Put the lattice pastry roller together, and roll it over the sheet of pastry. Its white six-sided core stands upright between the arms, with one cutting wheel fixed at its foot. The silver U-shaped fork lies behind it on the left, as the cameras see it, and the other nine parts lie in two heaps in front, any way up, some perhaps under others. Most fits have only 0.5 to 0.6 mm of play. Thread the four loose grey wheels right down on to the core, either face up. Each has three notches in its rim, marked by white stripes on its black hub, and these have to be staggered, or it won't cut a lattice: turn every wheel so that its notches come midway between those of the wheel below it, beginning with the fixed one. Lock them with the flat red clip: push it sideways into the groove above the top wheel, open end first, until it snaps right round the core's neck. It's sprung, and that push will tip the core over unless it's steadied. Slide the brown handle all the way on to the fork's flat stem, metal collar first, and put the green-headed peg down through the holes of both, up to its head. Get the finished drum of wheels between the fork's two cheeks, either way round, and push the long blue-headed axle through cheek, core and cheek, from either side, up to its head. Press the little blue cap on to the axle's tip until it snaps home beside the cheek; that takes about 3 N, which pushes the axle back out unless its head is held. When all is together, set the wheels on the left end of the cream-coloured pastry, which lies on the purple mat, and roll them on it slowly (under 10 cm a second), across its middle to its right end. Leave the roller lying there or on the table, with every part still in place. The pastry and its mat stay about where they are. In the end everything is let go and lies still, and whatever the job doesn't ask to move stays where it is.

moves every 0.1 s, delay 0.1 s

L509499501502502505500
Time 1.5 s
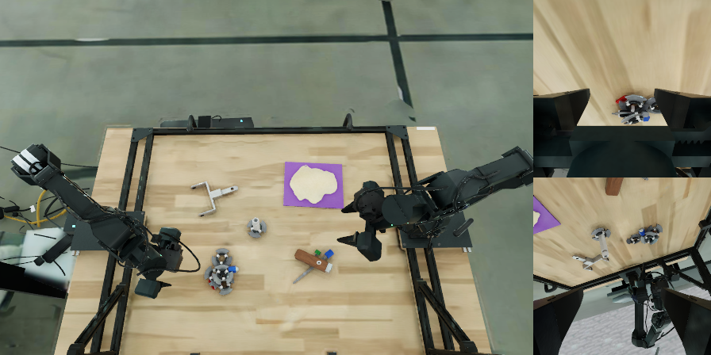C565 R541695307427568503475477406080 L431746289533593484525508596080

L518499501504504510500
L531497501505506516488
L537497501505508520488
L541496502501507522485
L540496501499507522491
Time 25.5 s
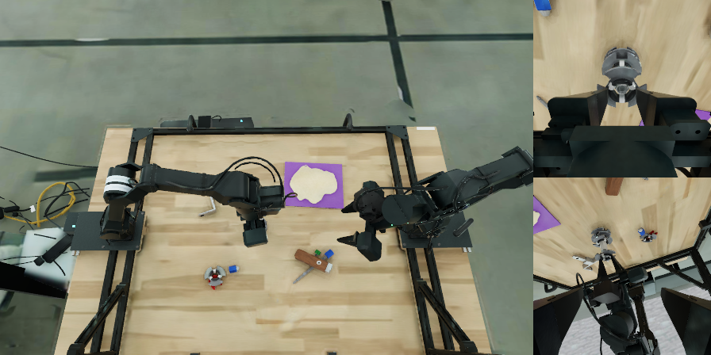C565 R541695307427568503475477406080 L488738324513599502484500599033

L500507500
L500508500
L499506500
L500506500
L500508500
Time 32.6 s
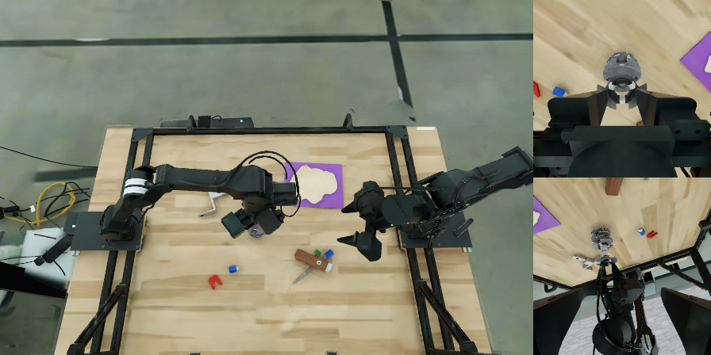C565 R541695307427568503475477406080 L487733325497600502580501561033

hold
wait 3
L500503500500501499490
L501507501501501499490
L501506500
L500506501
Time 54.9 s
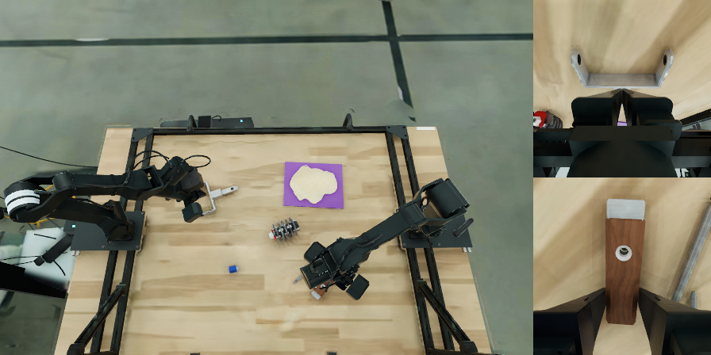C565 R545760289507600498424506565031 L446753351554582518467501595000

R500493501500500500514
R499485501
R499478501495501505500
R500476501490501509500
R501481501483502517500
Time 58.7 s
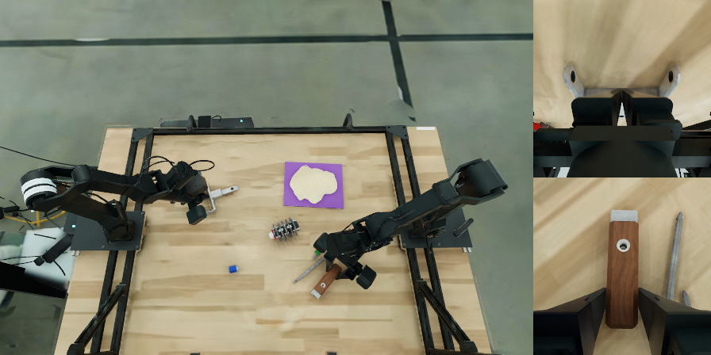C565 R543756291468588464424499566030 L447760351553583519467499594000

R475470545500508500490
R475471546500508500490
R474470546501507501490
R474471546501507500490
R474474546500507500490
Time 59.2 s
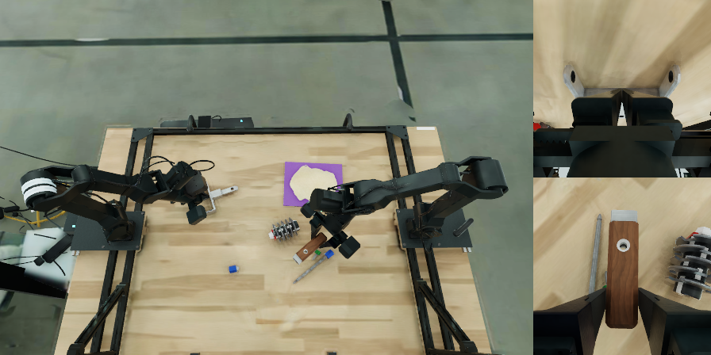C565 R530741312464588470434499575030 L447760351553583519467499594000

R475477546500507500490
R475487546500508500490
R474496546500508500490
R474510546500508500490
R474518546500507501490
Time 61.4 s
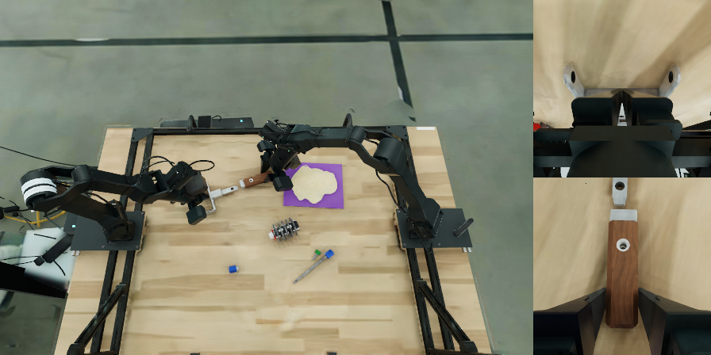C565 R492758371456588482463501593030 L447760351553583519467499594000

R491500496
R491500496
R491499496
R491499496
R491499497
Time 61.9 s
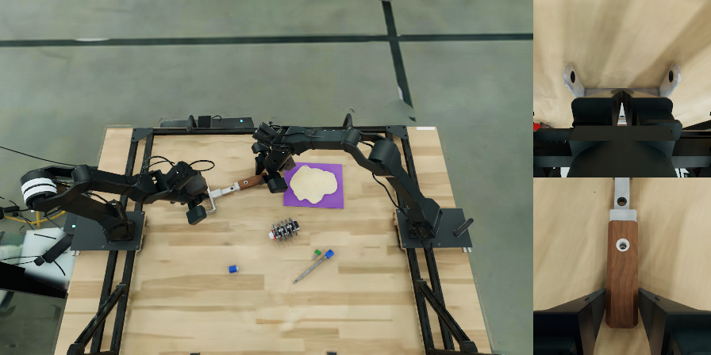C565 R487758369456588481462501593030 L447760351553583519467499594000

R490499497
R491500497
R491500496
R491500496
R490499496
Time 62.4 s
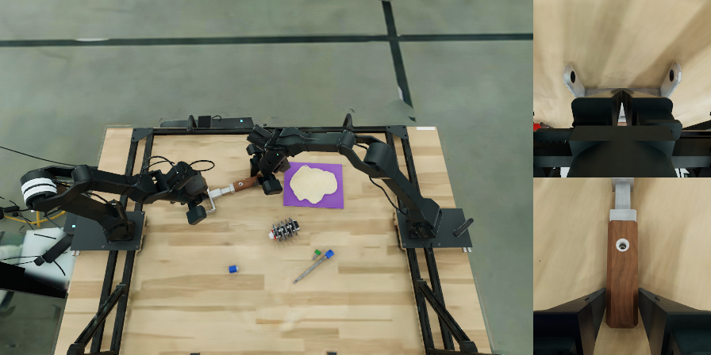C565 R483758367456588481463501593030 L447760351553583519467499594000

R491499497
R491499497
R491499496
R491499496
R490499496
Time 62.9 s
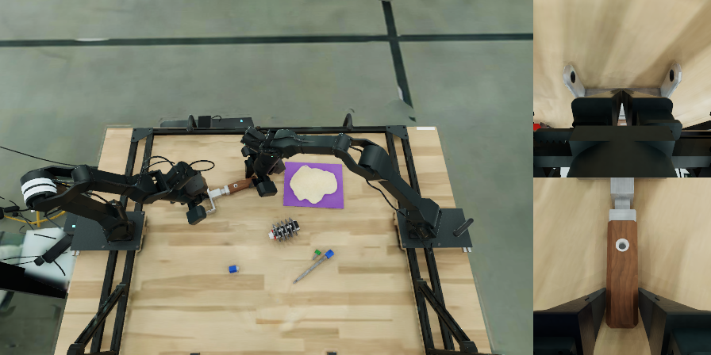C565 R479758366456588481463501593030 L447760351553583519467499594000

R490499496
R490499496
R490498496
R494499498
R497500498
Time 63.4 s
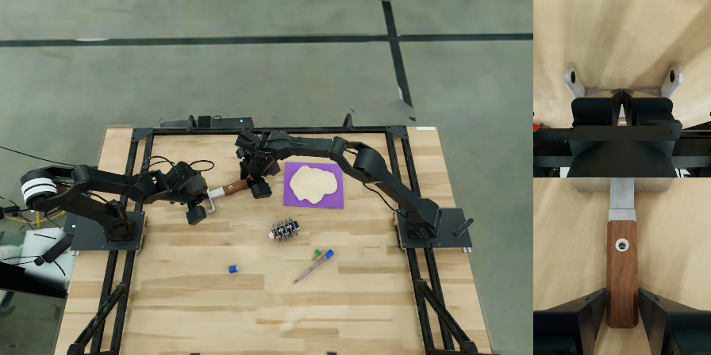C565 R475758364457588482463501593030 L447760351552583519466500594000

R498500498 L502498500
R498499498 L502498500
R498500498 L501499501
R498499498 L501499501
R498499498
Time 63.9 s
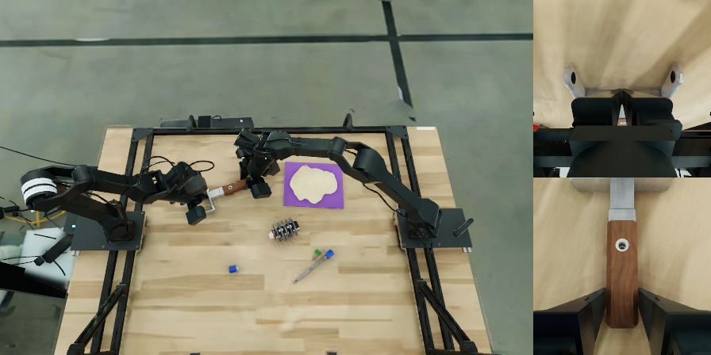C565 R475758364457588482463501593030 L447761351552583519466500594000

R498500498 L502499500
R498499498 L502499500
R498499498499500501514 L501499500
R498499498499500501514 L501499501
R501493499500499500512 L498494499
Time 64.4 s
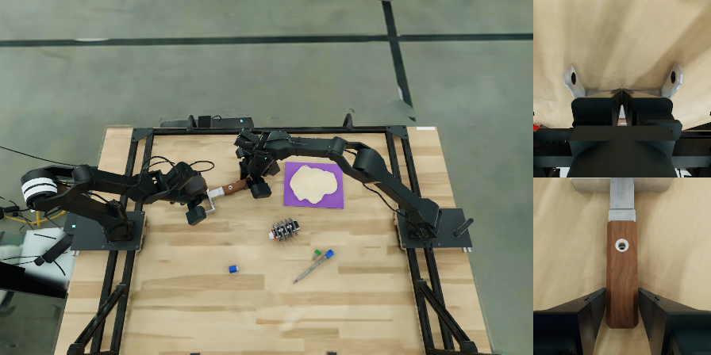C565 R475758364456588481463501593036 L447760351552583519467499594000

R504485501 L494489498
R514479496501498499500 L489485496
R524477489501496498500 L485482495
R536482476502493495500 L487484495
R543485468504491494500 L490487496
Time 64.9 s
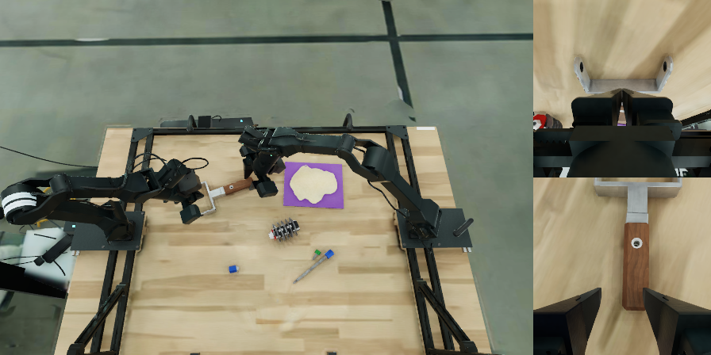C565 R482750361459589480459502591042 L443753350553583519466500594000

R547488465504490493494 L495493499
R547488465504489493494 L497498500
R546487466504489493493
R546487465505489493500
R545491463505489494494 L499502499
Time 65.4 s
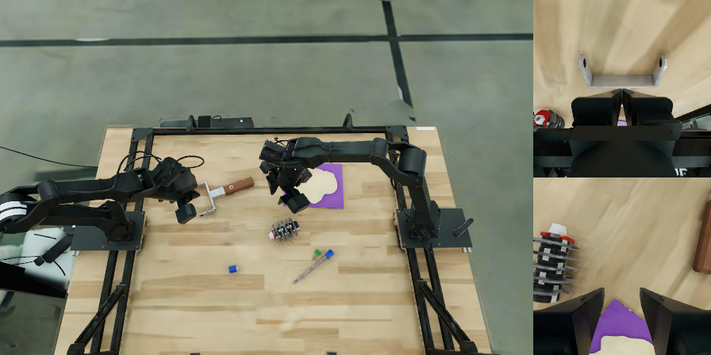C565 R505743344474595480443501582035 L442751349553582519466500594000

R542495461505489494500
R538501459505489494495
R535504456506489494500
R532510453506489495495
R530512451506489495500
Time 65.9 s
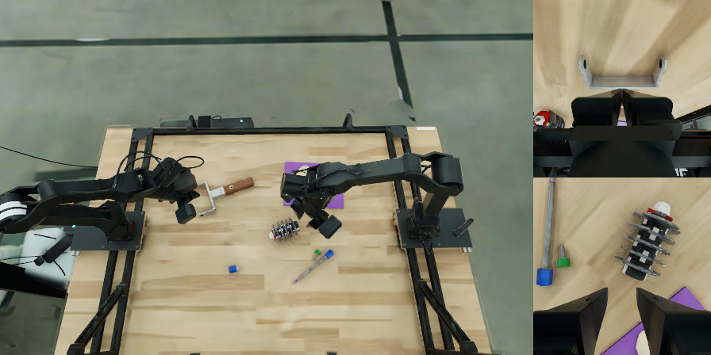C565 R525742323488598486427501569028 L441751349553582519466500594000

R526516458505491496495
R522517464504492496500
R511517481503496498500
R503515493
R499510501
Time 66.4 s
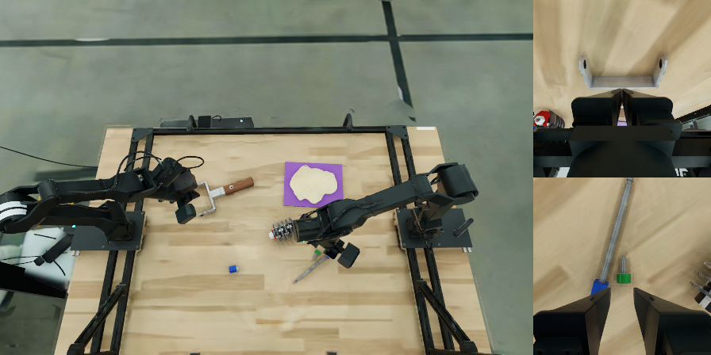C565 R535750307495600492419501559023 L441751349553583519466500594000

R500503500
hold
hold
R499505499
R499510499499500501500
R499514498
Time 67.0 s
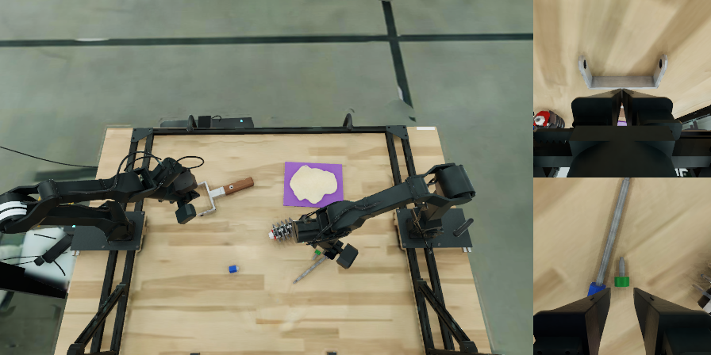C565 R535753307495600492419500559023 L441751349553583519466500594000

R499516499
R499513499
R499510499
R499505499
hold
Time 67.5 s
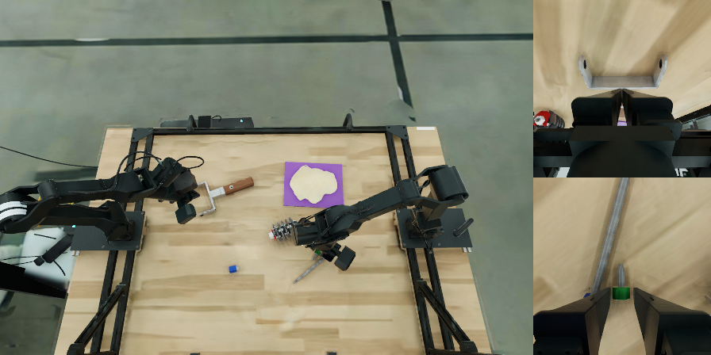C565 R535759307494600492419500559023 L441751349553583519466500594000

R501500500500500500477
R501500500499500500477
R500500500499500500484
R500501500500500500484
R499500500500500500484
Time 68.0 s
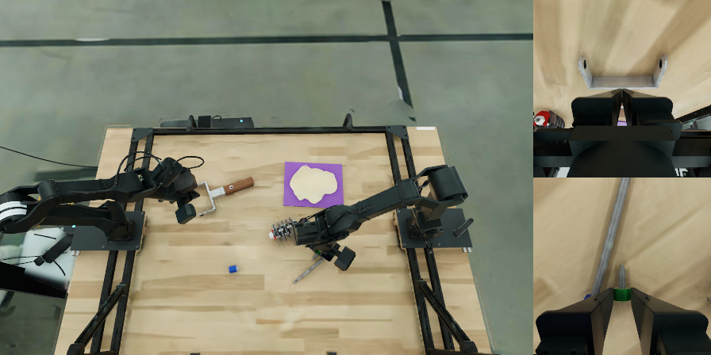C565 R535759306494599491419500559017 L441751349553583519466500594000

hold
hold
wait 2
R500493499
R500486500
R498478503501498502490
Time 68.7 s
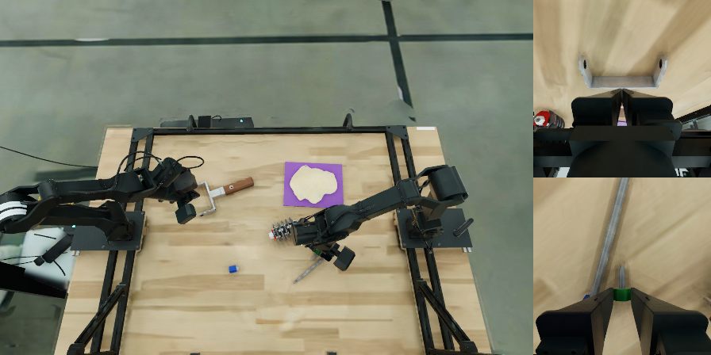C565 R534758306494599491419500559017 L441751349553583519466500594000

R496473506503496503490
R482471521511486510490
R470472536518477517490
R464473543523473518490
R464473542525474517490
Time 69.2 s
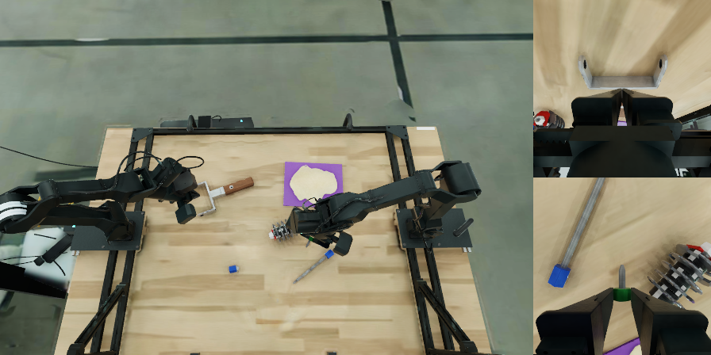C565 R526745316479598504410479537017 L441751349553583519466500594000

R463475540527477514490
R461479539528479512490
R458486537529481510490
R456492535531483508490
R453498534532486505490
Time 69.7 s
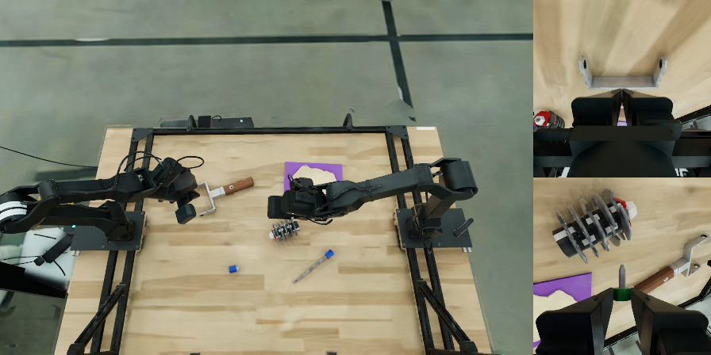C565 R505735335451581532413454484017 L441751349553583519466500594000

R451502532532489503490
R451504532532492501490
R451504532533494499490
R451503531533497496490
R452504531532499495490
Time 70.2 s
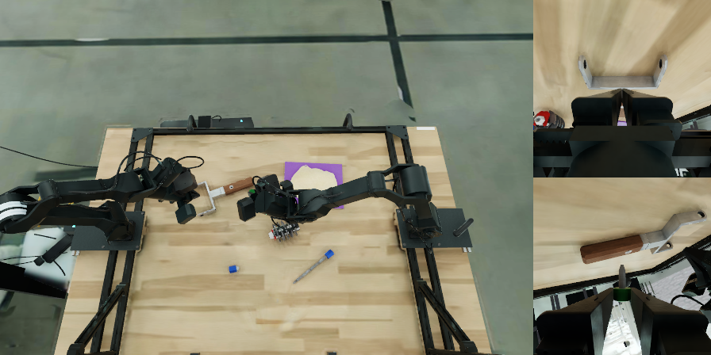C565 R480737350440553560421472446017 L441751349553583519466500594000

R458506528527502494490
R463510524523503493490
R479512514513503496490
R492514505505501499490
R499510501
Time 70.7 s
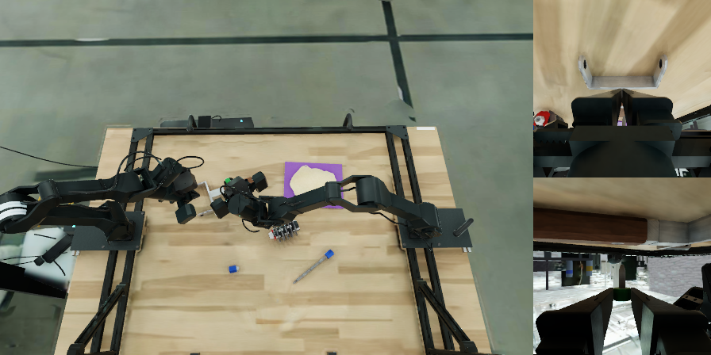C565 R463742360444532577419501441017 L441751349553583519466500594000

R500503501
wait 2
R501501500
R502502500
R502503500499500499490
R502503501
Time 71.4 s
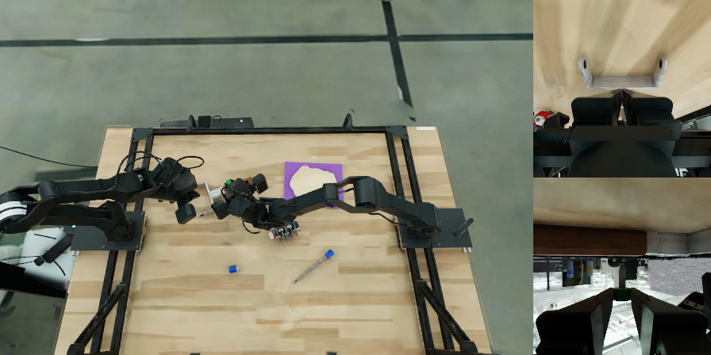C565 R464745360444532577419501441017 L441751349553583519466500594000

R502502501
R502503501
R500503500
R500504500
R501504500
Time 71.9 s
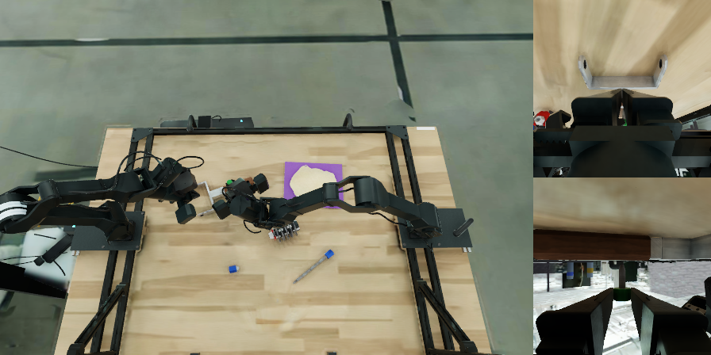C565 R464746361445533577419501441017 L441751349553583519466500594000

R501504500
R500505500
R500505500
R500505500
R500504500
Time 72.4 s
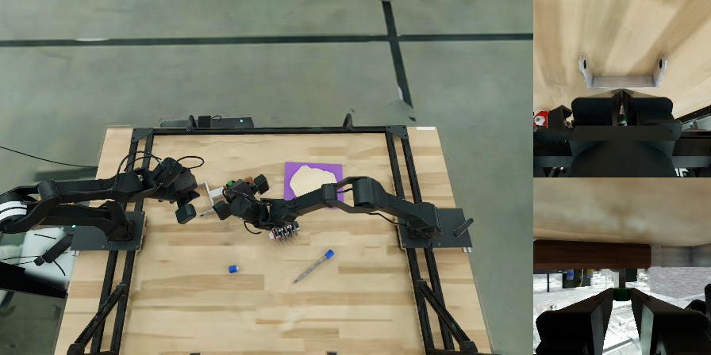C565 R464748361445533577419501441017 L441751349553583519466500594000

R500505500
R500503500
R500503500
R500504500
R500505500
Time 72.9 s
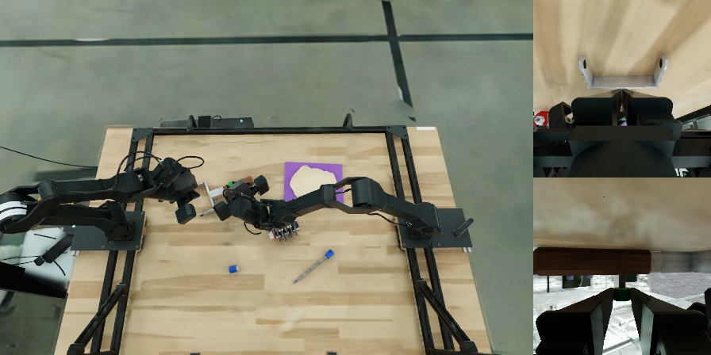C565 R464750361445533577419501441017 L441751349553583519466500594000

R500504500
R500504500
R500502500
R500503500
R500503500
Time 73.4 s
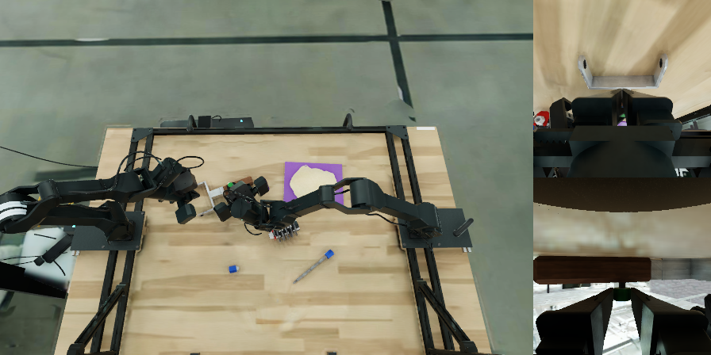C565 R464751361445533577419501441017 L441751349553583519466500594000

R500504500
R500505500
R500505500
R500503500
hold
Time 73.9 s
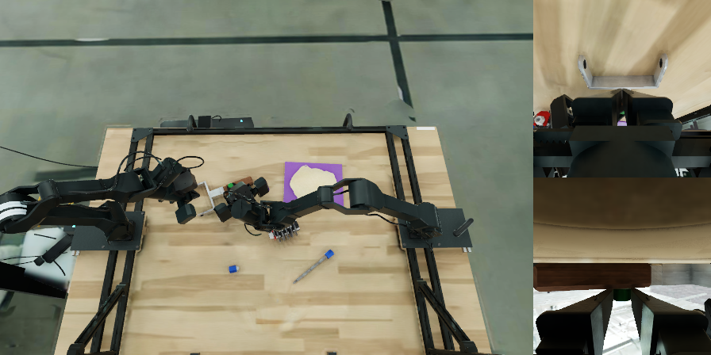C565 R464752361445533577419501441017 L441751349553583519466500594000

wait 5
R500501500500500499514
R500500500500500500512
R500493500500500500510
R501485500
R513481493492499503500 L508499503498500504514
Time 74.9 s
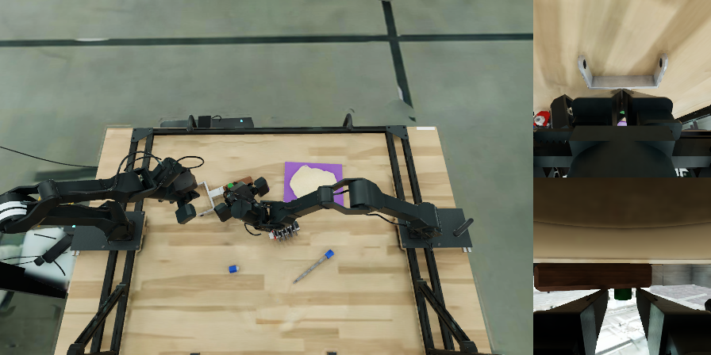C565 R464752361445533577419502441028 L441751349553583519466500594000

R524480485485499506500 L515500505496499508508
R538486476476501508500 L526497510494499513514
R546490472471502508500 L532497513492499517507
R550492471467505507500 L535497514492499519516
R549492470467507506500 L534497513493498519511
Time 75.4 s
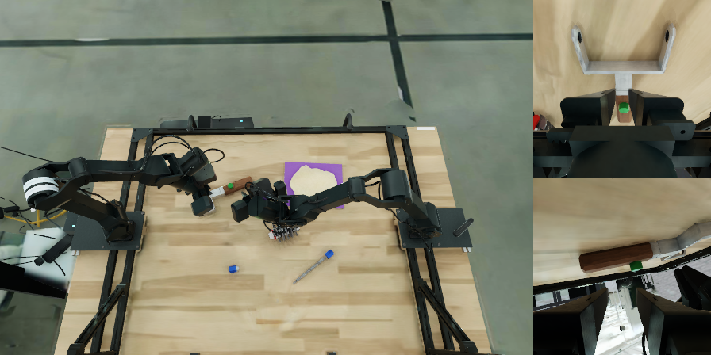C565 R481744351443553563419473448028 L452750353535593510466502594018

R549492470468511503500 L533497513493499520517
R550493470469513501500 L533496513493499520512
R550493469469517498500 L529501511495500517513
R550494469470519496500 L524505510497500513508
R548498466472522494505 L513511505498500507500
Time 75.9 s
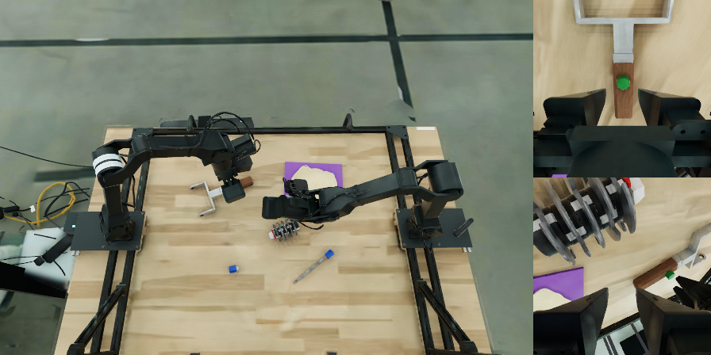C565 R506740337454580539412454491028 L466750359504600499464502593041

R546502464474524493505 L505513502
R544506462477527490500 L500509500
R543509460478529488500 L500503500
R542510459481531487500
R542511458484532485500
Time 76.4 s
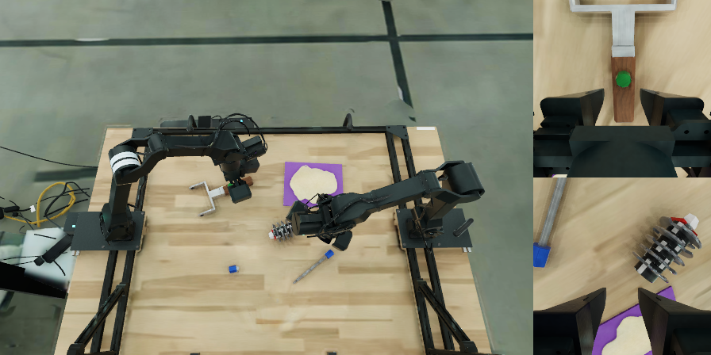C565 R530743319483597517415477548032 L468754360499600498464502593044

R535513464489528486500
R529516469492525487500
R516516484496514493500
R505515494498505498500
R500508501
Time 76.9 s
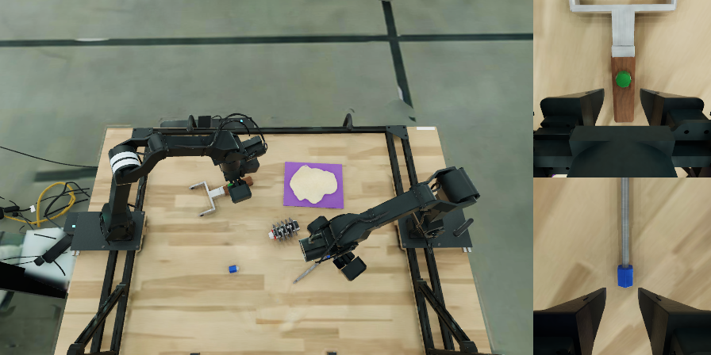C565 R544750305507600505439500580032 L468754360499600498464502593044

R499502500
hold
hold
hold
R499504501 L500505501
R498508501 L500509502
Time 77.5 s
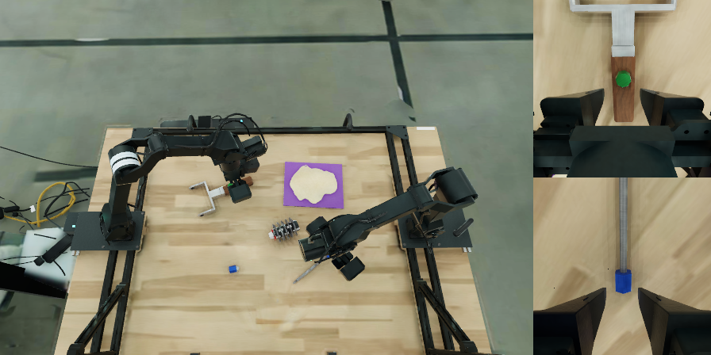C565 R544752305506600505439500579032 L468754360499600498464502593044

R500513501 L501514501
R500516500 L500517500
R501514500 L500514500
R500510500 L500511500
R500505500 L500505500
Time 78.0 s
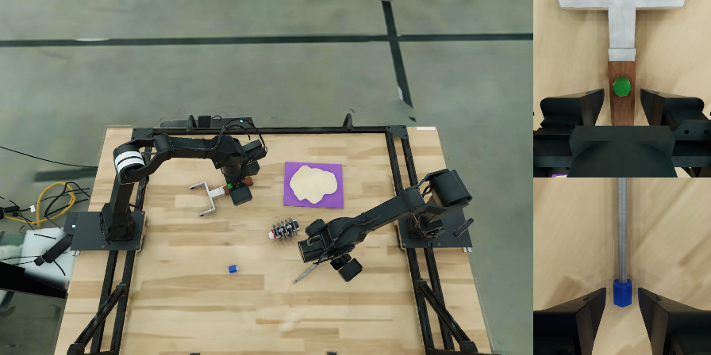C565 R544758305506600505439500579032 L468760360499600498464502593044

R500502500 L499502500
R500500500500499500468 L500501500500499501460
R500500500500499500468 L500500500500499501460
R500500500500500500480 L500500500500500500469
R500500500500500500482 L500500500500500500471
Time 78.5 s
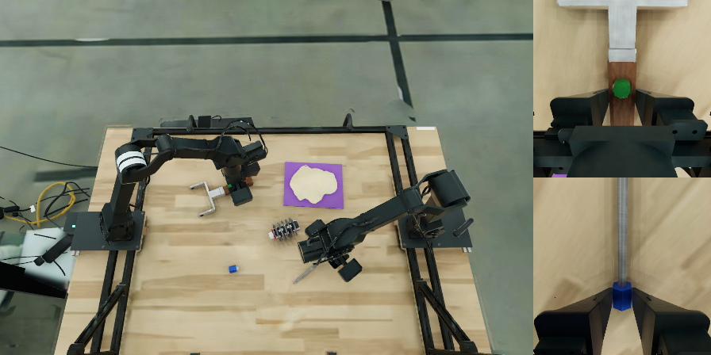C565 R544759305506600505439500579019 L468761360499600498463501593030

R500500500500500500482 L500500500500500500471
R500500500500500500482 L500501500500500500471
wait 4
R501495501 L501493499
R501489502 L502486499
R508489520502503502490 L509481498499485499490
R515492537504507504490 L515480495498470498490
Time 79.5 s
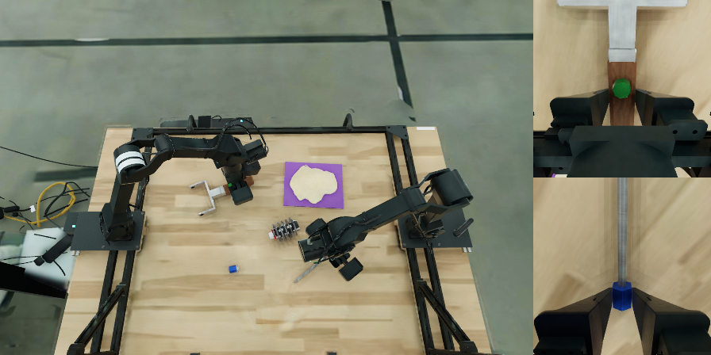C565 R545756307506600505439500580019 L469758360499600498461501592030

R521495548506509504490 L519479494497461498490
R521495550506510505490 L520480494496460499490
R522496551507510506490 L521482494496461499490
R521496551507510506490 L521484493496461499490
R519496547506509505490 L522487492495461500490
